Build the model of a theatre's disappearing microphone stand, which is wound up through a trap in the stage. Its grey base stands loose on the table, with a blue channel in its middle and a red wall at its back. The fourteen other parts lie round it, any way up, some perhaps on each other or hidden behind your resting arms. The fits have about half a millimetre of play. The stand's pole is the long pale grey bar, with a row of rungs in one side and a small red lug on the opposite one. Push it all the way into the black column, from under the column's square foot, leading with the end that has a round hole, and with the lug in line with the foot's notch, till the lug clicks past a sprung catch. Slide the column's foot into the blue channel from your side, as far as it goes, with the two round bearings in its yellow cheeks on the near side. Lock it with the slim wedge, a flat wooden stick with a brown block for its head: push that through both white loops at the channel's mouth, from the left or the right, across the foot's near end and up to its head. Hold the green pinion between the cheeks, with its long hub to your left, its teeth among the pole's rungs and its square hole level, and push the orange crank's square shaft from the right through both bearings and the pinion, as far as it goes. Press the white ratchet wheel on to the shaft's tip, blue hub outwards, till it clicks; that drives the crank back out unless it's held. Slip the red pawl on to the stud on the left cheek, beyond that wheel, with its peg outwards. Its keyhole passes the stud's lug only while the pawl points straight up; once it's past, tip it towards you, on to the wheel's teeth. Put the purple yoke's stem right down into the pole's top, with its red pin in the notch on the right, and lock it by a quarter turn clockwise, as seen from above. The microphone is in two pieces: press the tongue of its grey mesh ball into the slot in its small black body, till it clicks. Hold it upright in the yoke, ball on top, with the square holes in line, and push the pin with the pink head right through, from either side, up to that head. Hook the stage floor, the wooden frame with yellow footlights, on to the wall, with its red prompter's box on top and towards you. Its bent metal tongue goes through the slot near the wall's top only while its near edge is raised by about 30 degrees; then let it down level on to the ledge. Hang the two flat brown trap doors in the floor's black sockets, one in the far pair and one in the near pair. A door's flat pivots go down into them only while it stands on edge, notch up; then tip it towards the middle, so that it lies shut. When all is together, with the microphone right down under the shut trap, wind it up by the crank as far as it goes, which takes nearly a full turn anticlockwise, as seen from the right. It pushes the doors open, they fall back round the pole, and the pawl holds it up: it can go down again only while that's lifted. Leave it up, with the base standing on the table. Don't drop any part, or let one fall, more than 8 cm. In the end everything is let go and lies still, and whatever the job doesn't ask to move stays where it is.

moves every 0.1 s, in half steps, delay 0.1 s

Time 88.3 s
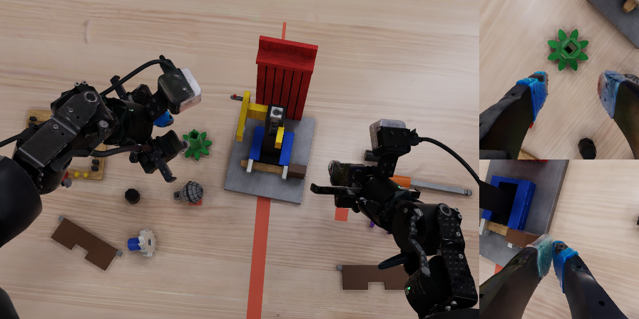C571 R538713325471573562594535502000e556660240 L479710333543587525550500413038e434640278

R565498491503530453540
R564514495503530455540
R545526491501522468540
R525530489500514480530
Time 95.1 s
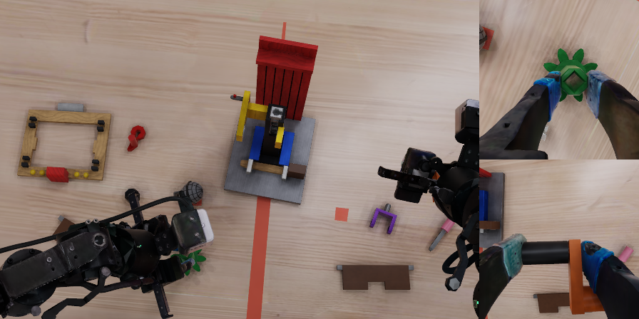C571 R559689315493585553596519482040e568655233 L483718291547587516531501405018e422643257

hold
L502506498
L502510496
L499514494
L500516496
L500516496
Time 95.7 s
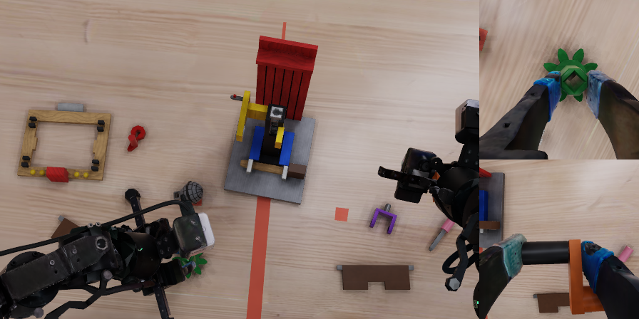C571 R559689315493585553596519482040e568655233 L483721290547587516531500405018e423644257

L498514496
L498508496
L500500500500500500490
hold
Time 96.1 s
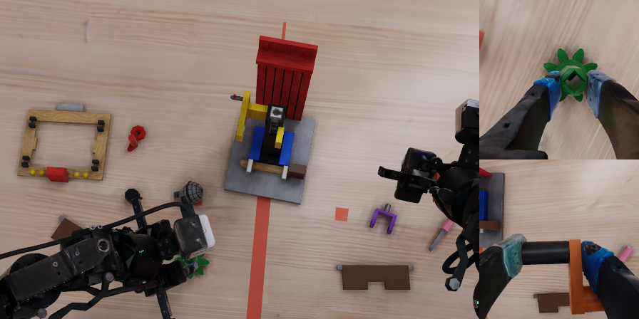C571 R559689315493585553596519482040e568655233 L484721290549586516531501405018e423644257

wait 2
L498502500500500500514
L498502500500500500511
L500500500500500500508
hold
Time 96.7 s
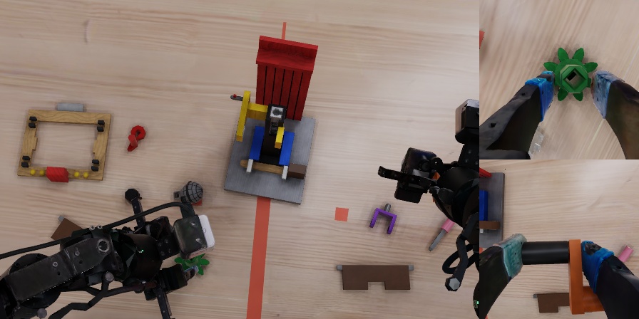C571 R559689315493585553596519482040e568655233 L484721290549586516531501405028e423644257

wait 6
R494500501501494494490
R490500501503490488490
R476502498506478475490
R466500497508470465490
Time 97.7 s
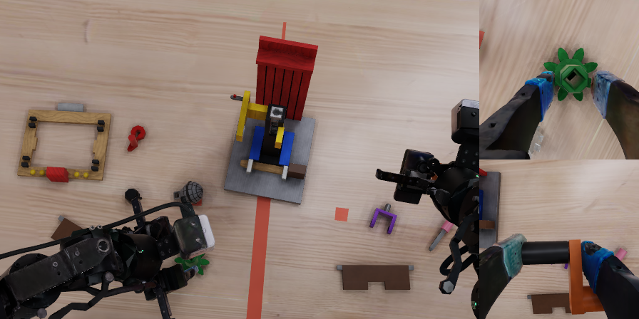C571 R558689316499584555599509488040e568654233 L484721290549586516531501405028e423644257

R455500497510464461490
R453500497510462459490
R453502495510460457490
R451500497510460457490
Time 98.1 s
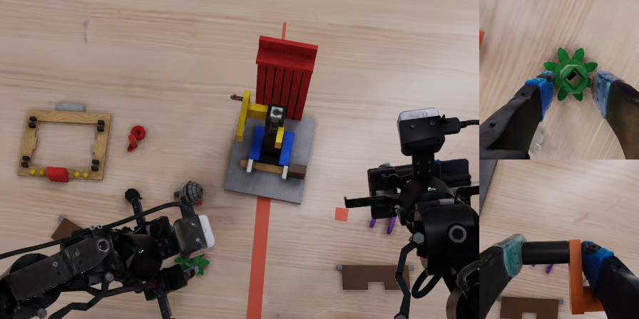C571 R551689315511579561597478511040e569654233 L484721290549586516531501405028e423644257

R452498499510460457490 L496492498
R452498499510462457490 L492484499
R453500497510462457490 L480464498498498500500
R453500497510462457490 L472448501498496498500
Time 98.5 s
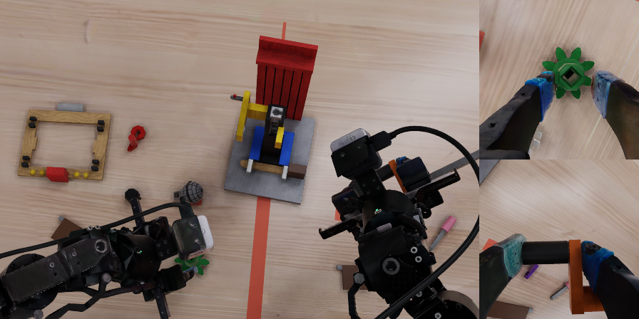C571 R543688314518568571579447531040e569653234 L483718289549586515531499405028e421641256

R453502497508462457490 L471426513495492494500
R455502497508462457490 L472412521489486491500
R458504498507464455490 L483400534487480487500e473456489
R458504498507464455490 L495392545486476485500e481462494
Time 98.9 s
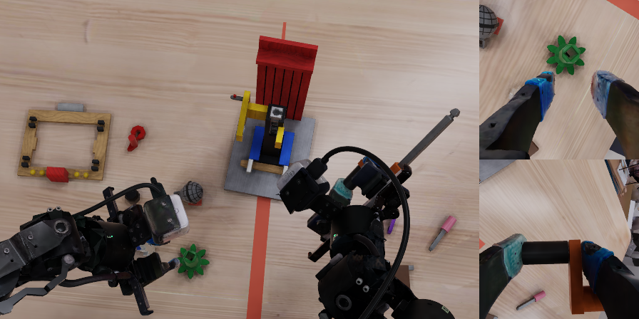C571 R534687314518556581548423543040e569654237 L478702292553584512540488409028e415633255

R457504496507464455490 L513392547486474481500
R459504496509464455490 L521396544484474482500
R458504498509464455490 L541400548484472482500
R460504498509464455490 L553406545482472482500
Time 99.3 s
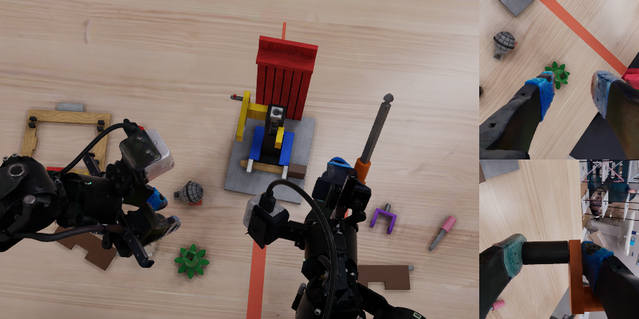C571 R526688313513545588509411544040e567655239 L482682299561578512555469422028e414630257

R460502498509464455490 L574416539482474478500
R460502498509464453490e488506505 L584424538484474480500e546558540
R460500498510466457490e486508499 L589438529484476482500e560570540
R463506496508470461490 L593448525486478479500
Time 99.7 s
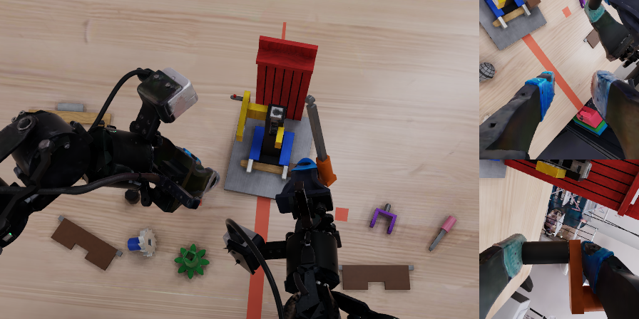C571 R518687313503534594470410533040e566655242 L498667307568572514563452440028e421637264

R473510495503478470490 L570468515490486485500
R478506498502484480490 L549480511495492490500
R488496503503492490490e493504495 L521494506e529526505
R494500501502496496490e495504490 L508498503e518520498
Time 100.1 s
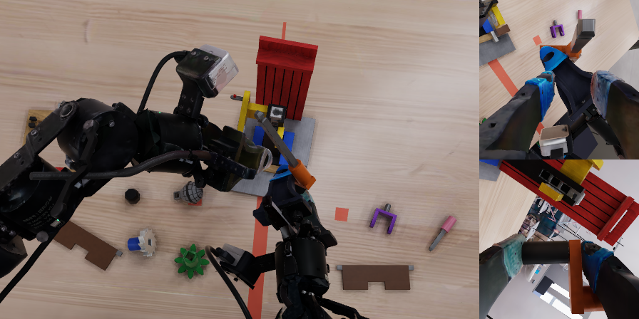C571 R514688312497531595453416526040e565655242 L508663309572568515564445446028e428643268

hold
hold
hold
hold
hold
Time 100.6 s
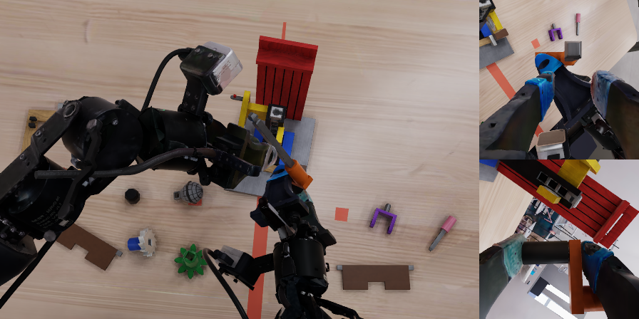C571 R514688311497532595452416527040e565656241 L509663309573567515563444447028e430645268

hold
hold
L508510503496502500500
L517518504494502501500
L521522504492502501500
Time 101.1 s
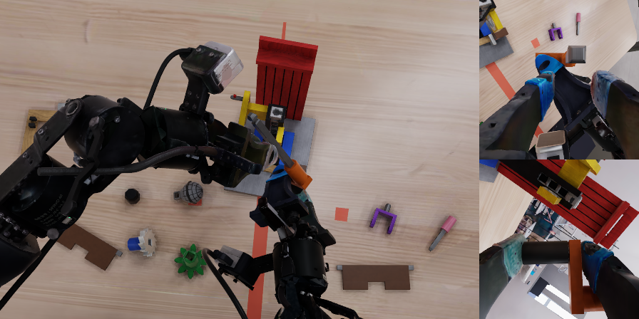C571 R514688311497532595452416527040e565656241 L510665309572568514564443448028e432647269

L517516504494502499500e536528498
L508510503e533530493
L510506499
L510508501
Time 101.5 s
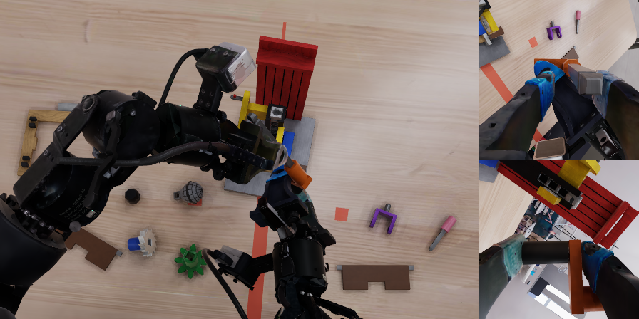C571 R514688311497532595452416527040e565656241 L512667310573568511563441449028e437650269

L512508501
L514510501
L514510501e522514496
L508506501500502500472e518512496
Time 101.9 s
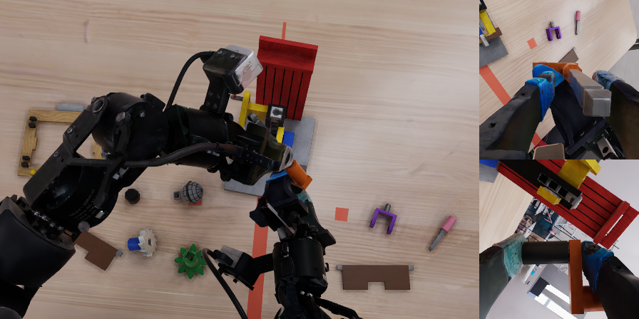C571 R514688311497532595452416527040e565656241 L514669311572568512563442449028e439651269

L504500498498500498472
L500500502500500500486
L500500502502500500493
L500500502502500500493
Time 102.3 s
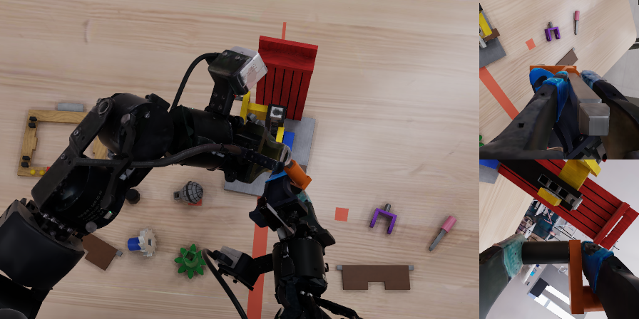C571 R514688311497532595452416527040e565656241 L515670310573568510562441449008e441653268

L500498502502500500493
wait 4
R500500500500500500514
R500500502500500500511
R500500500500500500509
hold
hold
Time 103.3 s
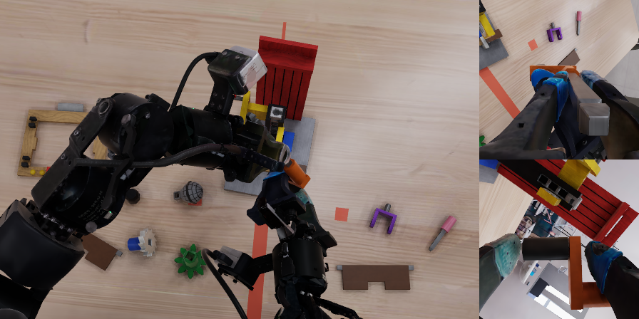C571 R514688311497532595452416526050e565656241 L514670311572568511563442449008e441653268

hold
R501496488
R500492478
R499490472
R502494476
R502496480
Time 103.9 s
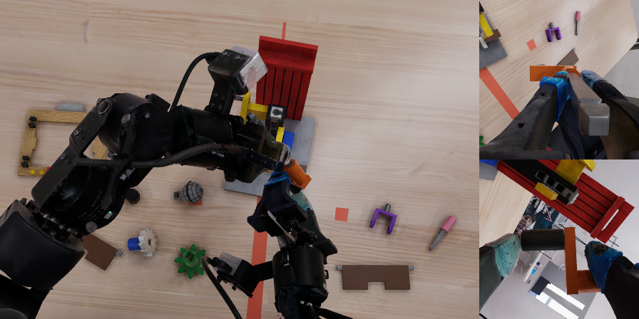C571 R514686308497531595453416526050e565656239 L515670310573568511563441449008e441653268

R500498482e502500478
R500498480e502500478
R500500482
R501496486
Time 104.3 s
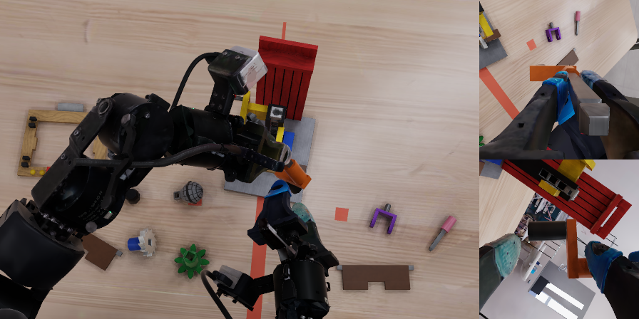C571 R514686305497531595453416526050e566656237 L515670310573568511563441449008e441653268

R501498490
R501502494
hold
hold
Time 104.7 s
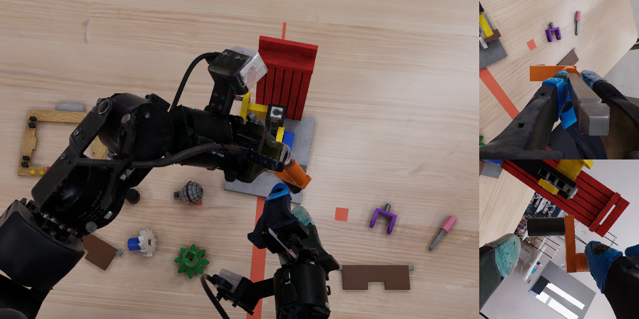C571 R514685303497532595453416527050e568655235 L515670310573568511563441449008e441653268

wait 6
R511498489492502505500 L502508498494496499493
R522498478487502509500 L506516497488494497493
R540500456474506521481 L513530493477488492493
R550502441465510530481 L519540492469484487493
R546502435462510538490 L525552487460482484493
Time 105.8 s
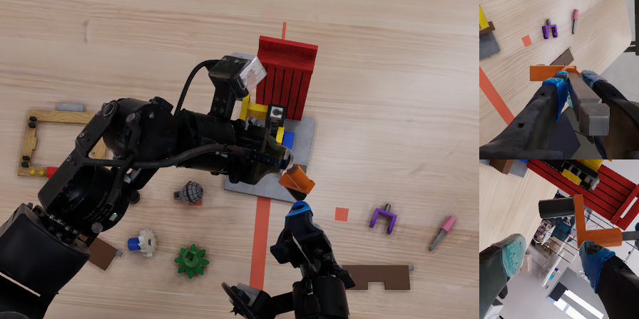C571 R522686295497548588464417543032e574649231 L517675309575566506563432462008e444655266

R540504440462512544500 L529556487456478482493e551534469
R531502449465514548500 L527554487458480484493e555532466
R524502455469514547500 L525548485460482484493
R515498468475516551500e535436486 L515536490471486489493
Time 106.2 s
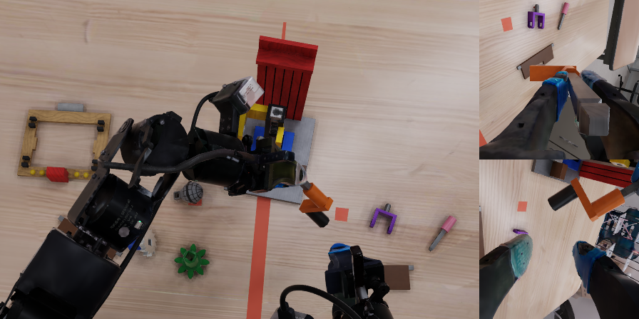C571 R528688283485567573496426567032e585636226 L521685307581558499558419491008e451660261

R512498479477518551500e529440493 L512524495481490492493
R506496497483520552500 L506508499491496495493e523508490
R505494510489522553500 Le521506492
R507496527497524553500 L504496500
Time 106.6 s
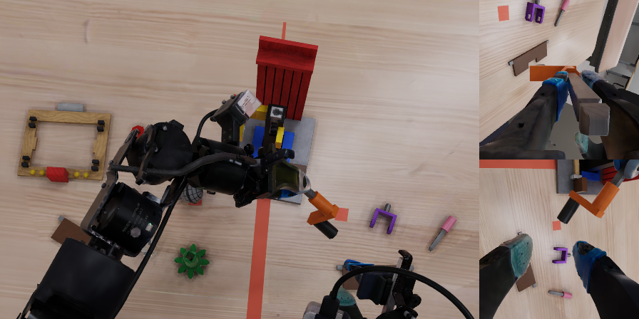C571 R529686281466567566533443575032e590627225 L523688307583556498556417500008e455661259

R508498541501526550500
R506500558507526546500
R503502568510528543500
R502502562511522531500
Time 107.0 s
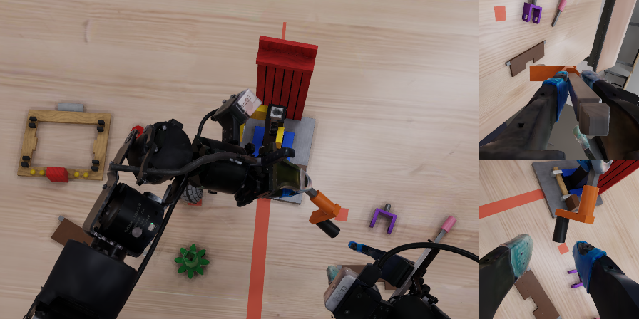C571 R529686290458553573563459566032e589629225 L523688307583555498555417500008e456661259

R503504550510516521500
R503502530507508511500
R504500516
R503496508
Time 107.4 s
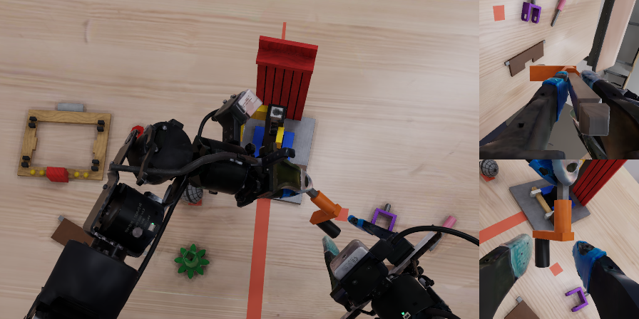C571 R529687295458546578571462560032e586634224 L523688307584555498555416500008e456661259

R503496508
R501496506
R501496506
R503498506
R502498504
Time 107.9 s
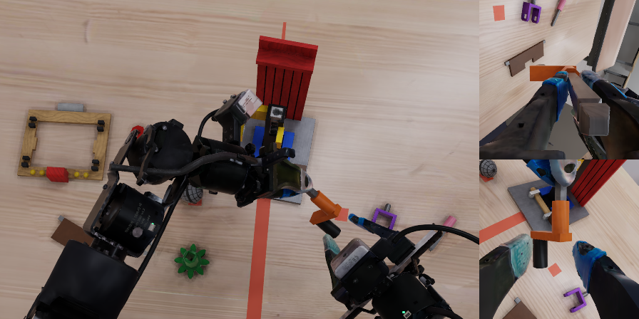C571 R529687296458546579571462560032e586635224 L523688307584555498555416500008e456661259

hold
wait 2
R493508515
R489514527
R491516529
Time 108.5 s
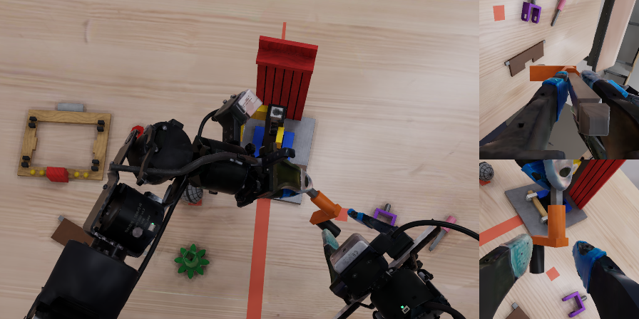C571 R528687299458544579572462559032e585637225 L523688307584555498555416500008e456661259

R494514523498498498500
R495512509
R495510507
R492514505
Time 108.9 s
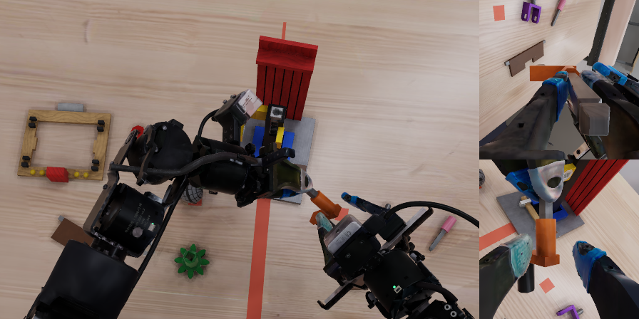C571 R527688303458544579571463559032e583640227 L523688307584555498555416500008e456661259

R493512509
R493512509
R493512509
R492512505
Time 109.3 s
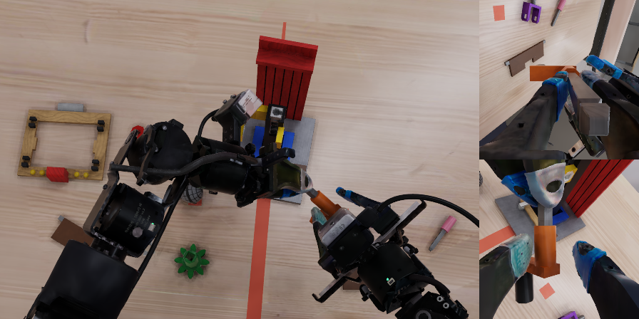C571 R526690305458544579571462559032e581642228 L523688307584555498555416500008e456661259

R496510500498498498468
R500506498498498498468
R504504500500500498483
R504504500500500498484
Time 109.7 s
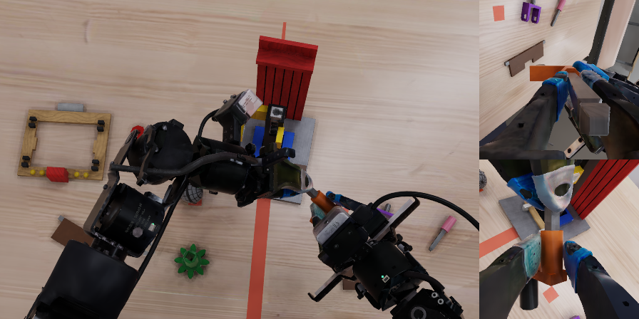C571 R525691305456545578571463560016e580643228 L523688307584555498555416500008e456661259

R504504500500502498484
R504504500500502498484
R504502502
R504502502
R504502502
hold
L500500500500500502514
L500500500500500502512
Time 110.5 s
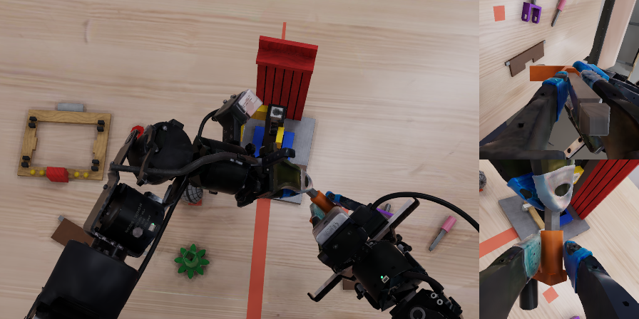C571 R525691305457545579571463560016e580643228 L523688307583555498555417500009e456661259

L500500500500500500509
R492494497
R492496497
R494496499
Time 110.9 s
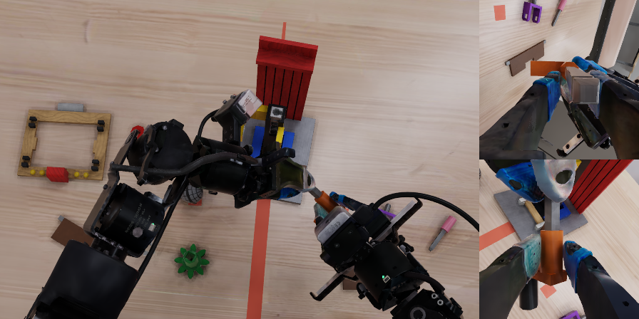C571 R526692306459546579571462559016e580643228 L523688307583555498555417501018e455661259

R496498498 L472482501
R496498498 L442462502
R496498498 L452472507
L481492506
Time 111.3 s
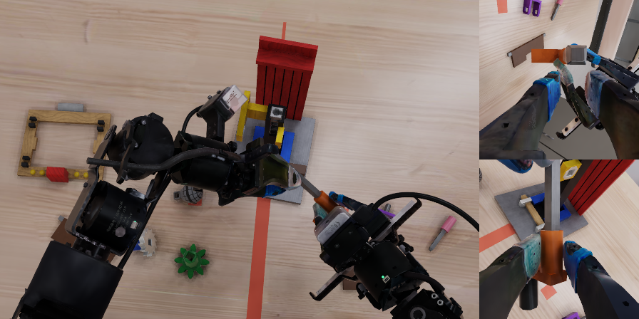C571 R526691305458545579571462559016e580643228 L516683308583556499556417500018e452661258

hold
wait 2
R509502507501496492490 L493494493506498501500
R517504512503492486490 L485488487515496505500
R539508528505486473490 L468486481529494511520
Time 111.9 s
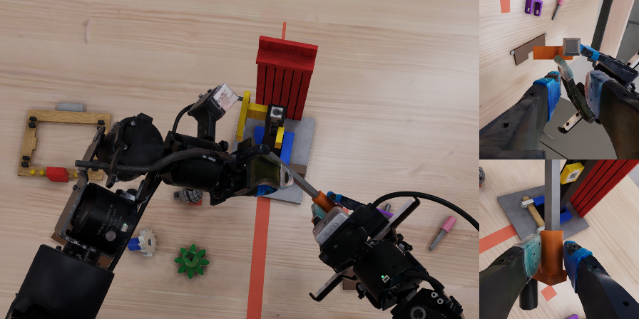C571 R526691306457546578568460561016e581643230 L515682306583556500556417497018e449661255

R554514539506482463490 L455488476542490516520
R567516549509478455490 L450496467548490519512
R572516551511476451490 L450506463552490521500
R569514549509478453490 L450518459552490521500
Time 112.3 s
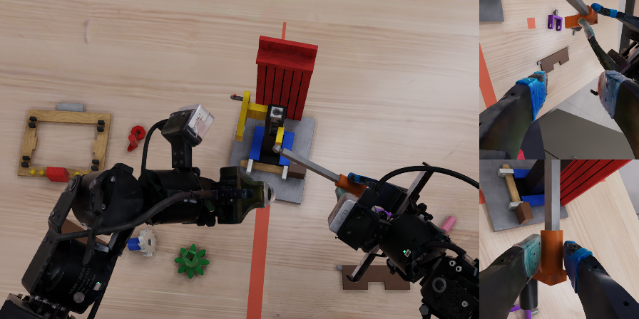C571 R536694314459554573541439568016e583640235 L506681301574562527567430475039e441659240

R561512546510480457490 L449526457550490519500
R546508536507486469490 L449542455548492519500
R535506525504492479490 L449552453546492521500
R517502512501496492490 L451566451544490522500
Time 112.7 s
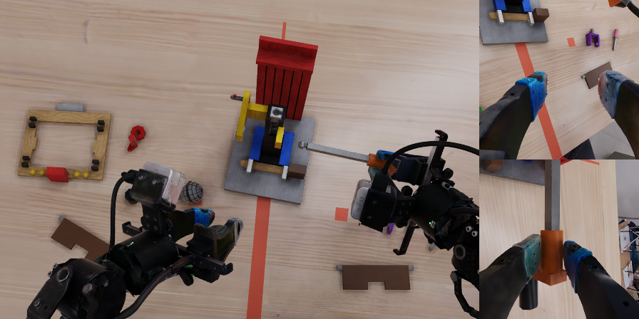C571 R545696320463559572518429568016e584639240 L496688295562554556578455458039e436652221

R509500505 L451576451544490520500
R504500502 L450590447542490518500
R504500504 L451598449542490520500
R504500504 L455600454536492518500
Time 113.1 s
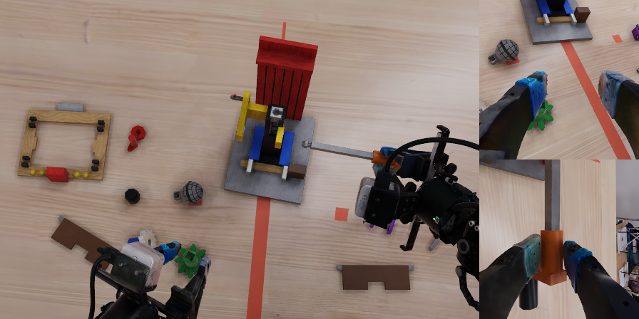C571 R545696321463560571517429568016e584639241 L485703287550538578586483453039e438648213

R504500504 L462598460532494517500
L472572479525494511500
L484554486515496507500
L494524497508500503500
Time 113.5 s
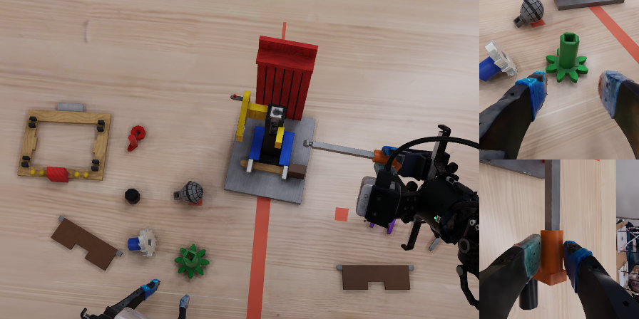C571 R546696321463560571517429568016e584639241 L479718281544526586589499455039e444653215

L500510500
L502498504
L502498504
L502498502
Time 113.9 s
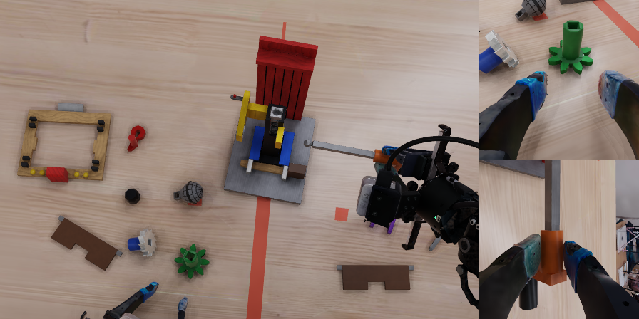C571 R546696321463560571517429568016e584639241 L478719281544527586589500455039e445655217

hold
hold
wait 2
L512504519500498500494
L520508534498498502494
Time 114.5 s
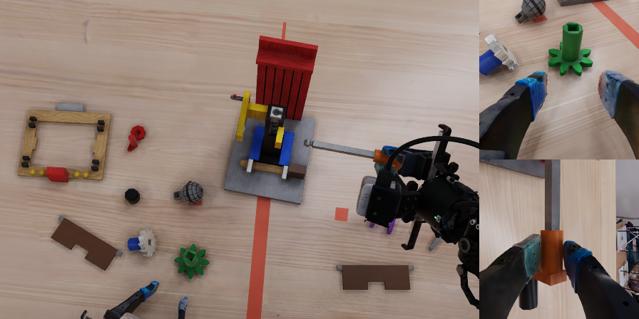C571 R546696321463560571517429568016e584639241 L479719282544526586589500455037e446656218

L524508538
L517504528
L514506523
L510508519
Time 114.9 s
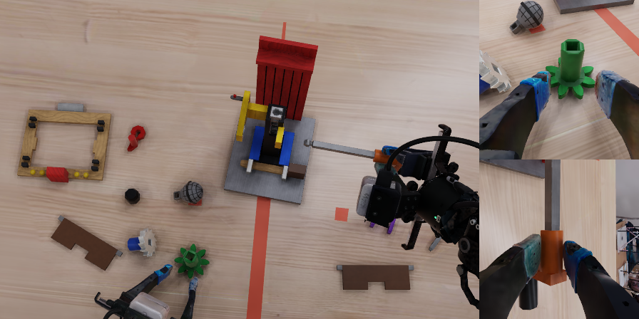C571 R546696321463560571517429568016e584639241 L483720288543526586589501455033e448658221

L508506515
L507506513
L507506511
L507506513
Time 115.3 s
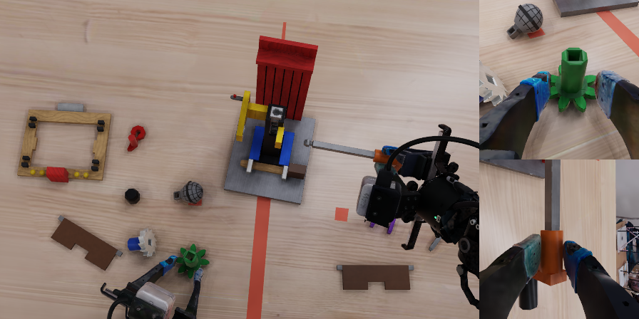C571 R546696321463560571517429568016e584639241 L484721291543526586589501455033e449659224

L507506511
L507506507500500500467
L502504502500500500467
L500502500498500500481
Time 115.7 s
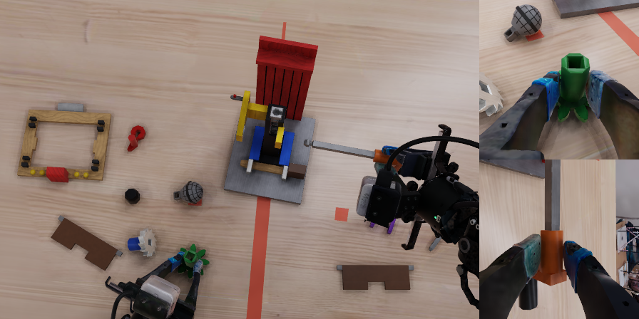C571 R546696321463560571517429568016e584639241 L485722293543526586589501455018e450660225

L500502498498500500483
L500500498500500500483
L500500500500500500483
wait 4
R494500501 L496492500
R490500501 L490484501
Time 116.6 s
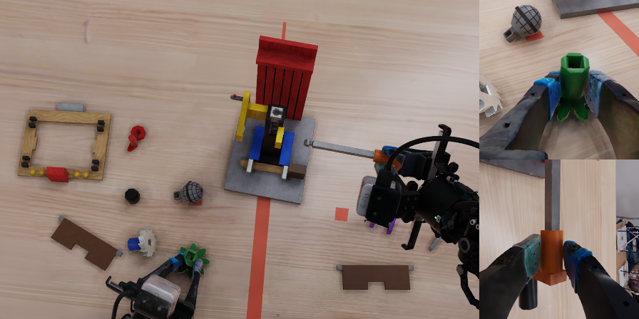C571 R546696321463560571517429568016e584639241 L485721293543526586589501455017e449660224

R486500501502500498490 L488464505497500492490
R480500502 L487452509493498487490
R478498502 L500440520489496471490
R482498504 L515438527486496459490
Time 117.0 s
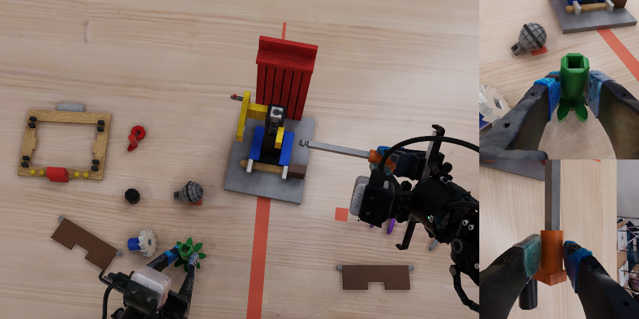C571 R544697321464560572517429568016e584640241 L484715294545527585589492456017e446657221

R490498503 L525442532483496451490
R494500501 L528448533481496450490
L530454533481496448490
L532458535481496448490
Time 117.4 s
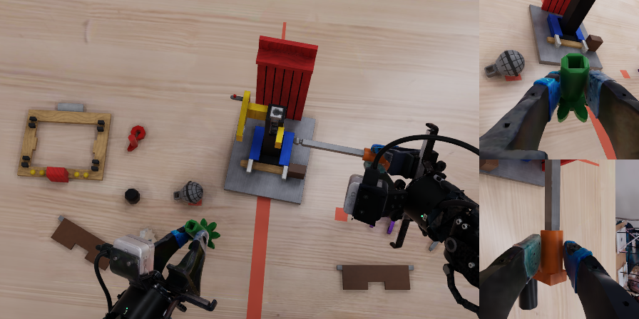C571 R542697322464560572517429568016e583640242 L490704300551522583579451464018e446657221

L534462539481496448490
L534464539483494447490
L532470537483494447490
L532478535481496448490
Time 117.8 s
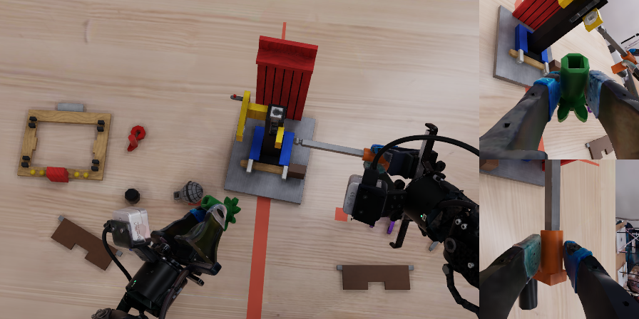C571 R542697322464560572517428568016e583640242 L496697307556514582555420476018e450659224

L530486537479496448490
L532488537479496448490
L532494537481496450490e524514540
L532500537481496452490e530514541
